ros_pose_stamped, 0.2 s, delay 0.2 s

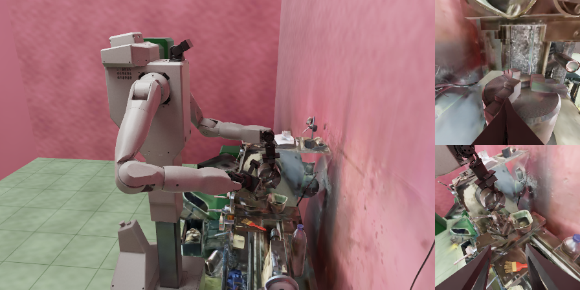R 500 -190 319, 40 85 -35, 82 -50 -28, 44. L 607 192 212, 15 -1 -99, -99 -2 -15, 0. Base. Head 5 60. Camera 496 -1635 1024, -11 93 -34, 99 12 0
right_pose: {position: {x: 0.5004, y: -0.1903, z: 0.3191}, orientation: {x: -0.751, y: -0.330, z: -0.433, w: 0.374}}
right_gripper: {position: 0.0445}
left_pose: {position: {x: 0.6066, y: 0.1919, z: 0.2122}, orientation: {x: -0.710, y: 0.700, z: -0.058, w: 0.049}}
left_gripper: {position: 0.0000}
base: {forward: 0.0000, left: 0.0000, turn_left: 0.000}
head: {pan: 0.089, tilt: 1.051}

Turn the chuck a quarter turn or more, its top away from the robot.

right_pose: {position: {x: 0.5005, y: -0.1903, z: 0.3189}, orientation: {x: -0.751, y: -0.330, z: -0.433, w: 0.374}}
right_gripper: {position: 0.0449}
left_pose: {position: {x: 0.6224, y: 0.1978, z: 0.2119}, orientation: {x: -0.711, y: 0.699, z: -0.057, w: 0.053}}
